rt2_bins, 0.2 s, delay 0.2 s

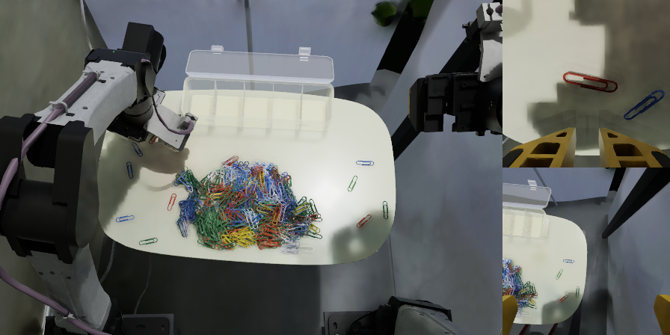R 275 -269 326, 49 0 -87, 3 -100 2, 94. L 377 201 22, 9 17 -98, -92 39 -2, 14. Camera 9 -5 878, 31 0 -95, -1 -100 0

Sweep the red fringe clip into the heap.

0 128 128 128 128 128 128 0 123 126 122 126 133 129 218
